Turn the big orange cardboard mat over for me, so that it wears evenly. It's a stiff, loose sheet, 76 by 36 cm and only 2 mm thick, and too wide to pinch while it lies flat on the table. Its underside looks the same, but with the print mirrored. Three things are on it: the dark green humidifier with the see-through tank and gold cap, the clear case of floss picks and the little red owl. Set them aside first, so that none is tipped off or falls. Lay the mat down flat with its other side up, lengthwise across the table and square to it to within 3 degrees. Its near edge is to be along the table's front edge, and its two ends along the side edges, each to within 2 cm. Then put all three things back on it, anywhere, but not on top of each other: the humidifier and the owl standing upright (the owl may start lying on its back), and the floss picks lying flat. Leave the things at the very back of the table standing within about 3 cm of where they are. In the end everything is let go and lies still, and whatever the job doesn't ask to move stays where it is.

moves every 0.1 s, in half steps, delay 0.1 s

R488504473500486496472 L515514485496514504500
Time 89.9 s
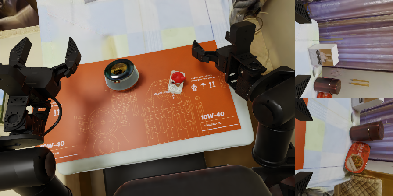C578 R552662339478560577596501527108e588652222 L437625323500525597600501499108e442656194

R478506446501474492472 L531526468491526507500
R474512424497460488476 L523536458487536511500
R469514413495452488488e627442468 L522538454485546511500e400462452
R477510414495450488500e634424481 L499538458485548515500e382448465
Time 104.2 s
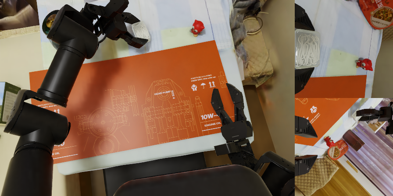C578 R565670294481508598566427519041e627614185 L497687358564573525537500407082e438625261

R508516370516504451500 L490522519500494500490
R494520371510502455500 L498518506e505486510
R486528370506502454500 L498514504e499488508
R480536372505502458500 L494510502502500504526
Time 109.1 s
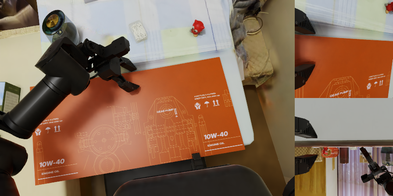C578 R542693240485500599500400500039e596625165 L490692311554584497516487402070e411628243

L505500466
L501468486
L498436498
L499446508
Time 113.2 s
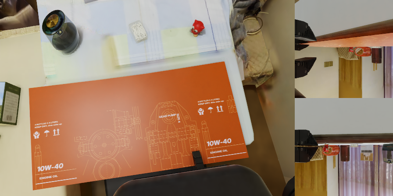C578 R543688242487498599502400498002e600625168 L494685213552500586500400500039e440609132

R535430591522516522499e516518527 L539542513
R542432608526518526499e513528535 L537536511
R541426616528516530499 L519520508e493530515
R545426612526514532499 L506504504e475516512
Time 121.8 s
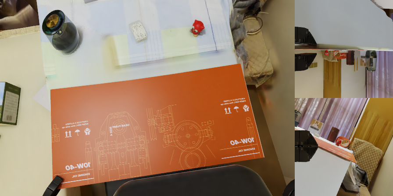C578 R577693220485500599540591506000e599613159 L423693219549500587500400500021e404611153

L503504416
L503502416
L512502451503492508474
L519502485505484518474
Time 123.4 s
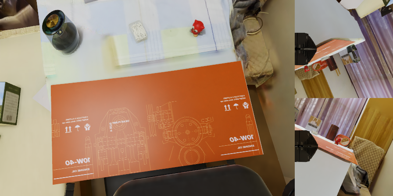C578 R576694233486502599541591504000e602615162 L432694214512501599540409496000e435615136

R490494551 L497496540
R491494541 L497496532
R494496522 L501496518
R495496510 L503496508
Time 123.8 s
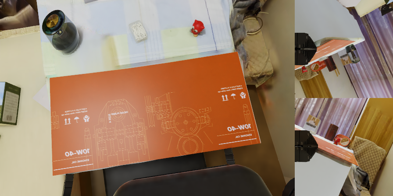C578 R574694243486501599541591505000e605618165 L431694222512500599540409495000e433617137

R498480496 L504478498502502502500
R499460490500496500500 L505460490502502504500
R495454510498492496500 L503452508503500516500
R491454535499488490500 L501450532506498525500e517480485
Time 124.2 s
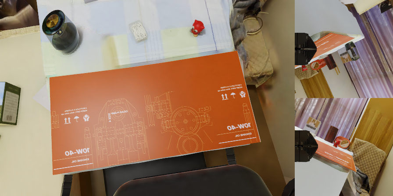C578 R574689244484501599542591506000e608615165 L431689222513500599544410494000e433614136

R482458577499482484540 L498454574511496537500e524510498
R476466602497478482540 L494464600510494549500
R472472624500476476540e557504565 L494464622512494555540
R472482630500476472540e549506566 L496470628512494555540
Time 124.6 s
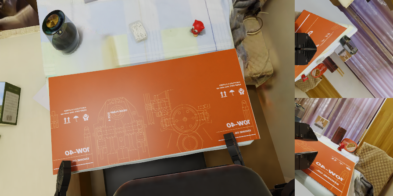C578 R570682260472507596553585509031e619612173 L431682238511500599569428492004e436616136

R477484635501478468540 L499470634508494555540
R475486634501480464532 L499470634504494556540
R500500500500500500519 L500500500500500500540
R500500500500500500509 L500500500500500500540
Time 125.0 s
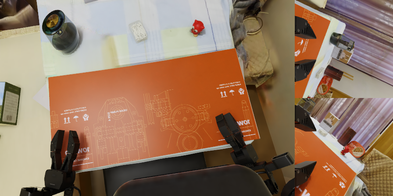C578 R567679277464509593562577516073e626613182 L430678260507499600589455493056e437626142

R485526483487498493500 L511512515493500515540
R489506507496496498500 L500482526506500506531
R498502498 L502498502500500500519
L502498502500500500508
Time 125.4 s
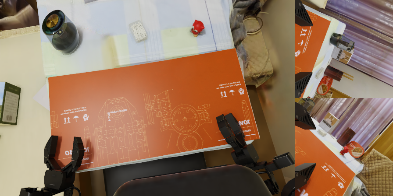C578 R566680276464512593564576515079e626613182 L431679261507501600591458494103e436626142

R498504498 L504498500
R498504500
hold
R493482511498502498500 L503476518502502504500
R490460525498504494500 L503452536503502508500
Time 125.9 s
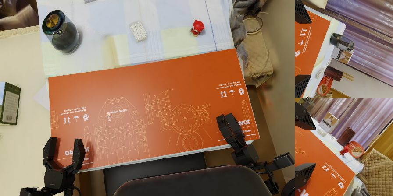C578 R566679276465513593564576513079e626613182 L431678262507501600591459494108e435626142

R478452552503508486500 L503434562507506519500
R472462572502512480500 L506430581508508525500
R470482602500512474500 L502436604509512535500
R468500620499510466500 L501448618509514543500
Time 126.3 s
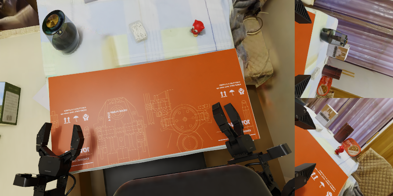C578 R562674287474519595574566507079e625615184 L432667275511500599596473489108e429626145

R473508634497502462500e480564551 L488460627506516547500
R479510639491492463500e498552578 L484470629502520546500
R485500641489486459500 L472478628494520546500
R483490643490484455500 L464484626487520543500e416504598
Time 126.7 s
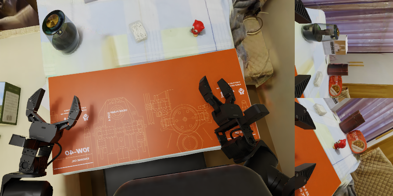C578 R558680312481534592590543503079e622627195 L430662300523506597597505476108e415632160

R477478639494486453500 L459478615477520536500e412480597
R473466632496488454500 L453470607471518532500
R473468610497490462500 L457456589464516523500
R476466594501494468500 L460448575457512515500
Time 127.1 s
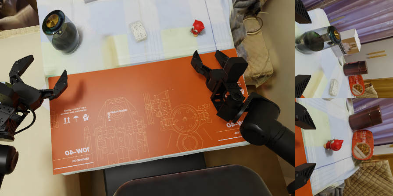C578 R555679337487548587599511509079e622632219 L421661322532533589590520460108e397626181

R486480551501498482500e472520548 L468436554455508506500
R488486519e485510513 L469434540456502500500
R496500502 L476440526464500497500
L480442521472498496500
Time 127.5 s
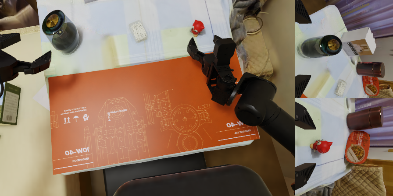C578 R552676346491549587599500511079e618635229 L414651331535561571587507452108e384611201

L491468511484498497500
L499482510
L504500500
hold
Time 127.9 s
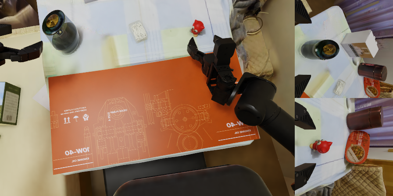C578 R552676346491548587599500511079e618636230 L412646333535567565588501452108e383607209

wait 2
R498508522 L509516513
R497516542 L518532528
R495524560 L531548543
R493528568 L532554553
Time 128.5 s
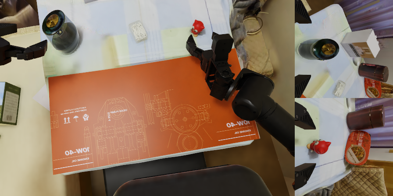C578 R552679351490549587599500511079e615637233 L414650337535567565588501452108e385611213

R495528562 L534556553
R496522552 L532554551
R497514536 L527544542
R498508524 L523536534
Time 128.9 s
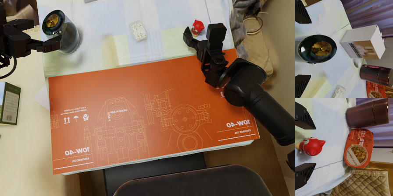C578 R550685363490549587599499511079e609640239 L421662347535567565588500452108e391619223

R499504512502500502460 L514520525
R500500504502500502460 L511514517
R500500500500500500460 L503506510502498500460
R500502500500500500474 L504502504500498500460
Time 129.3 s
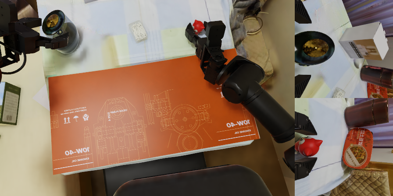C578 R550685365490548587599500511048e607640241 L423666352535567565588500453106e394621227

R500500500500500500485 L502500500500500500460
R500502498500500500485 L502498500500500500471
R500486498500500500485 L502498500500502500483
R500468500 L502498500502502500483
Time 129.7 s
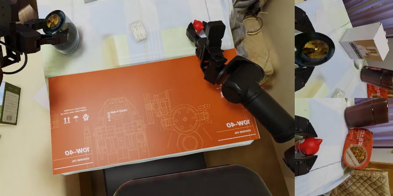C578 R550685365490548587599500511043e607640241 L423666352534567565588500453076e395621227

R502456502 L502482500502500500483
R504452504e504498500 L502466500
R502470502e500502498 L502452504
R500486502 L499442508
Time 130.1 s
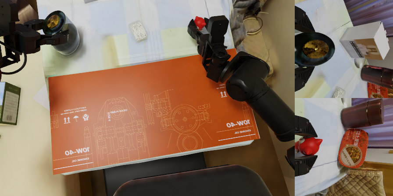C578 R550678365490548587599500512043e608639241 L424665351535568564588499453076e394621227

L499460508
L499476508
L500488504
L500488504
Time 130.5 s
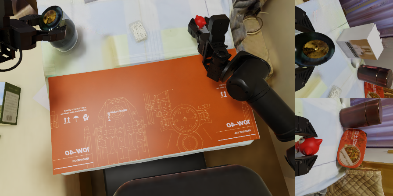C578 R550677365490548587599500512043e608640241 L424660352535568565588500453076e394619228

L500488504
L498488504
L498488504
L500492504
L502492504
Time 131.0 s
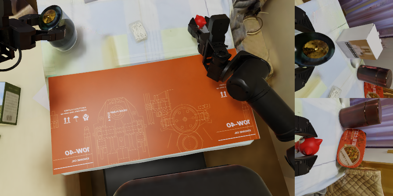C578 R550677365490548587599500511043e608639241 L423659352534568565588500453076e393619228

L502492504
L502492504
L502492504
L502492504
L502494504
L500496502
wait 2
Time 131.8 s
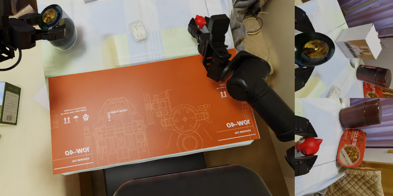C578 R550677365490548587599500511043e608640240 L423659352534567566588500453076e393619227

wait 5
R510502473500508500490 L514498473498514496490
R518502447502516500490 L529498444496530494490
R516508421502518500490 L535504413494542496490
R519510407502518498490 L538508395494548496490
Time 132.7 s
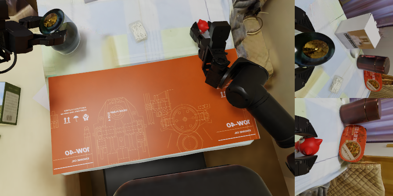C578 R553677358497547588600500503043e609641235 L427657344546566559580497440076e390616224

R517510393500516498490 L533512382496554498490
R515510383498516498490 L530516374498556498490
R513512393496512500490e505500418 L530518378500556500490
R510516404496510502490e502498424 L533516386502558502490
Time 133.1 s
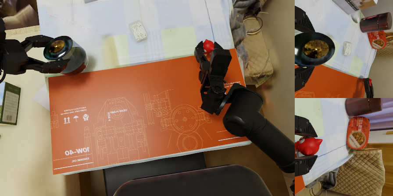C578 R557678337510546588600498490043e611641221 L435657320567565536550496413076e385610215

R512518429498510502490 L542512403502556502490
R506522446498506504490 L545510419502552502490
R502524470 L542514445502540502490
R501526486 L537518465502530502490
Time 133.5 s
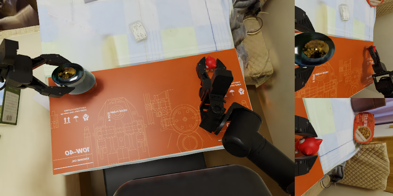C578 R559681324514548587599500484043e611641210 L443660301574567509512499401076e385610213

R500522496 L524522480500518500490
R500516498 L515526493500508498490
R500508500500500500530 L504524498
R500504500500500500530 L502518496
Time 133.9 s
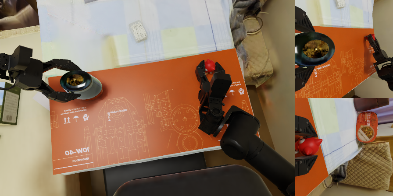C578 R560684323514548587599500484045e611641209 L447664298574567501500501400076e387614215

R498504500500500500525 L500512498498500500528
R500504500500500500510 L502508498498500500528
R495480484 L500506498498498500523
R493456467 L500506498498498500510
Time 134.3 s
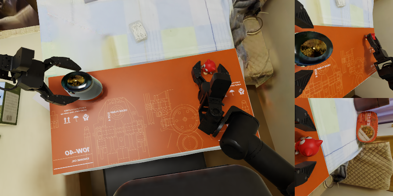C578 R559684323514548587599500484071e611641208 L448665298574567501500501400097e387614215

R478444468500496500500 L482484497
R468446475500494500500 L466462497
R444458498502490500515 L454438502
R424470516502486500515e462530525 L454426504
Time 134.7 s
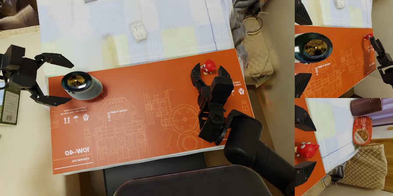C578 R554674317512548587599500486073e611640208 L443659297574567500500501400103e386612215

R406486541502482498512e440540545 L461420509
R395498558502480496505 L473418510
R390506566496476494500 L491428511
R388506567493474491500 L503438514
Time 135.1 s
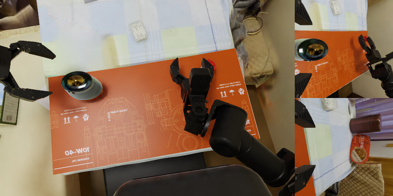C578 R535673325501549587600498500086e601647218 L437642298574567501500501400103e384606215

R390504571489470493500 L505466508
R390506571484466495500 L504490502
R402500572482468497500 L502504498
R410498571480470498500 L500506498
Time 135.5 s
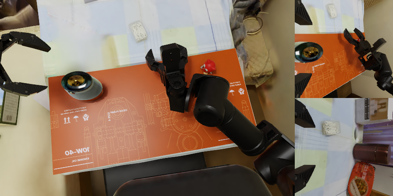C578 R512676337484559579597495523086e588649238 L437636300574567501500502400103e383605217

R429496565484474503500 L500506500e496486502
R443494558486480503500 L500506500e496484502
R473498534492490501500 L496506500
R493494515 L498506500
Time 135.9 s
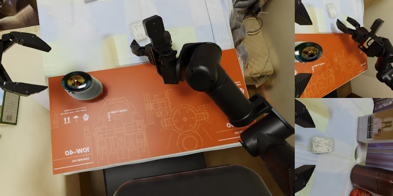C578 R498676348470567568591500540086e580645254 L438636300574567501500501400103e383603217

R502504502 L498504500
R502504502 L498504500
R502504502
hold
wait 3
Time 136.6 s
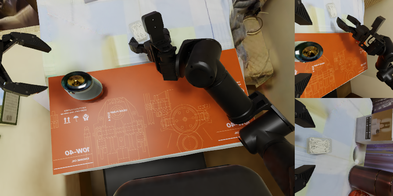C578 R497676349469567567591501541086e579644256 L438636300574567501500501400103e383603217

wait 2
R495516516
R487532531500502498500
R481546541
R470550544500502500500
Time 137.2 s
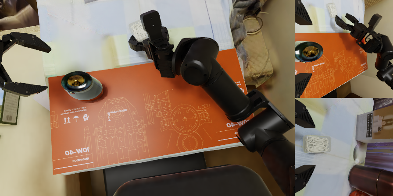C578 R496680354470567568592500540086e577643258 L437636300574567501500501400103e383603217

R477546540
R479540532e484482531
R486524525e494482528
R495516518
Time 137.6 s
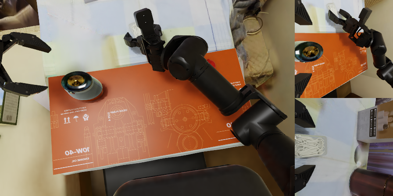C578 R492689361471567568592500539086e572641262 L437636300574567501500500400103e383603217

R497508508500500500460
R498504502500500500460
R496500500500500500460
R496500498500500500475e503494508
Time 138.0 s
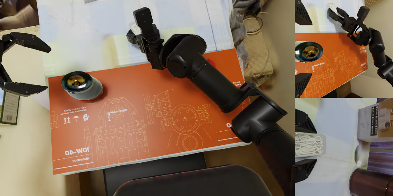C578 R491691363471567568592500539057e572639264 L437636300574567501500500400103e383603217

R496500498500500500485e505494508
R500500500500500500485
R502482500500500500485
R502468500
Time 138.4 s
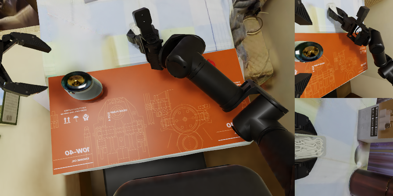C578 R491691363471567568592500539052e573639265 L437636300574567501500500400103e383603217

R498454504
R498454504
R498470502
R500488502
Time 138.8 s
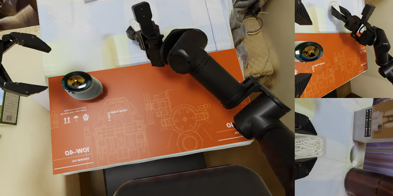C578 R491683363471567568592500539052e573638266 L437636300574567501500500400103e383603217

Re506494506
Re506494506
hold
hold
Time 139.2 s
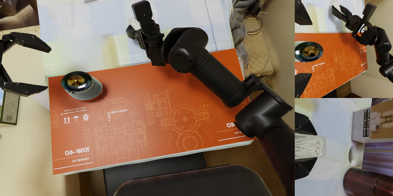C578 R491683363471567568592500539052e574637267 L437636300574567501500500400103e383603217

hold
R499500468500492500490
R497500436502482498490
R496502401506472496490
R497500383508466497490
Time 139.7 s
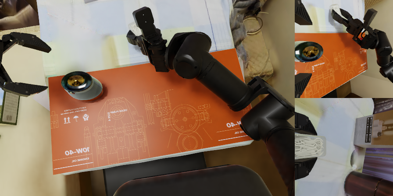C578 R491682358468567567590499544052e578638265 L437636300574567501500500400103e383603217

R502500368506460498490
R505496362506458498490
R508500368500462498490
R506506374494466500490
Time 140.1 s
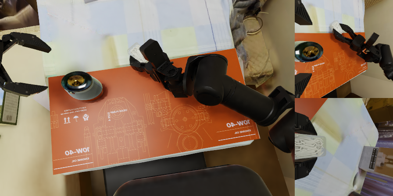C578 R491681333451563560575495566052e597638257 L437636300574567501500500400103e383603217

R506518402492474499490e545492469
R504528422490480499490e528498474
R504532454492490499490
R504532480496496498490
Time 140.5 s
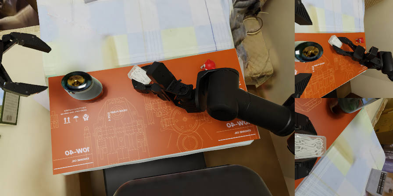C578 R492685311440567544559500581052e607635252 L437636300574567501500500400103e383603217

R501526490
R500518496
R498508498500498502530
R498504498500498502530
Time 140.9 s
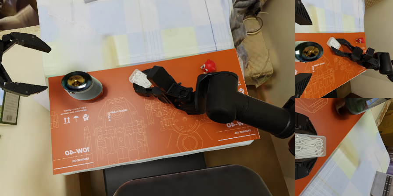C578 R492689309440568543558500581054e608636251 L437636300574567501500500400103e383603217

R500504498500500500525
R500504498500500498510
R511482487
R520460478
